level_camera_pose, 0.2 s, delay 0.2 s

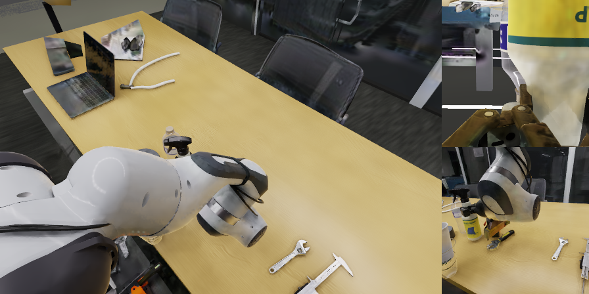R -117 642 530, -59 12 80, -80 0 -60, 36. Camera 805, 0 75 67, 100 0 0
R471661382441512580420500440036

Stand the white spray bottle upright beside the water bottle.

R471661383441509580420500441000
